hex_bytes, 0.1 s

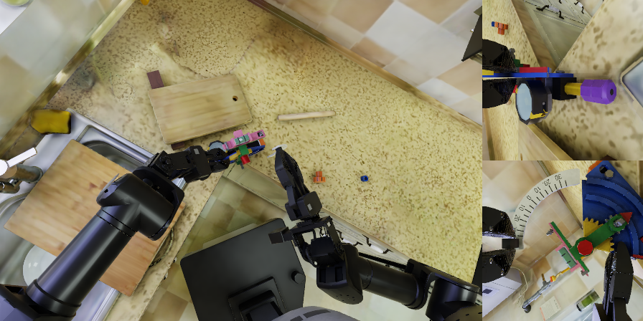R 188 590 135, -38 1 92, -72 -63 -29, 14. L 58 716 147, 65 71 27, -38 0 92, 6. Camera 799, 14 97 19, 99 -14 0

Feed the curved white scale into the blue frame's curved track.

80E80E8117FA7FF7E1FFF800800800800800800FFF
